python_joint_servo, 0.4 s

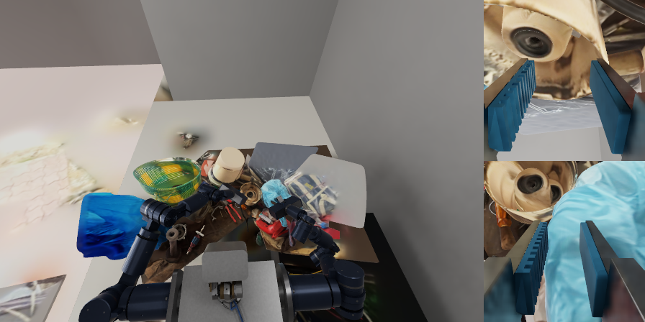R joints 134 -79 45 123 21 -102 -144, 453 -245 227, 65 30 -70, 42 -91 0, 19. L joints -25 113 68 -58 3 -17 14, 562 -60 149, 47 -41 -78, 66 75 0, 32. Camera -41 -35 1249, 62 -3 -79, -5 -100 0
right.servo_j([2.343, -1.374, 0.781, 2.151, 0.372, -1.787, -2.513])
right.gripper.move(0.019)
left.servo_j([-0.428, 1.968, 1.194, -1.013, 0.051, -0.297, 0.245])
left.gripper.move(0.032)

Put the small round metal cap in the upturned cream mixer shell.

right.servo_j([2.343, -1.377, 0.776, 2.147, 0.372, -1.787, -2.514])
right.gripper.move(0.018)
left.servo_j([-0.437, 1.761, 1.116, -1.117, 0.127, -0.380, 0.417])
left.gripper.move(0.043)
